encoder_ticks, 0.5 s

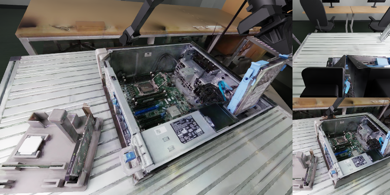R joints 57 123 132 -42 21 13, 375 458 312, 73 46 -51, 53 -85 0, 1. Camera 678 157 398, -66 2 -75, -13 98 14
2694,3450,3551,1568,2287,2199,1

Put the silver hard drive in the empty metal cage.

2705,3470,3568,1559,2310,2197,0
